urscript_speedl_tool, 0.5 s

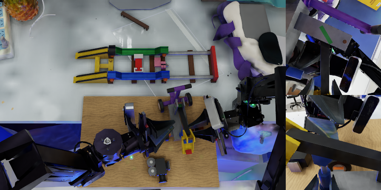R 125 790 215, -97 16 -20, -19 9 98, 11. L 77 755 222, 88 13 46, -7 -92 40, 19. Camera 855, 1 93 37, 100 -1 0

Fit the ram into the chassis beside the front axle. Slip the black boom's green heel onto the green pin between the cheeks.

speedl(in_tool([0.000, 0.000, 0.000, 0.00, 0.00, 0.00]), a=5) # right
rq_move(255) # right
speedl(in_tool([0.000, 0.002, -0.011, 0.00, 0.00, 0.00]), a=5) # left
rq_move(200) # left
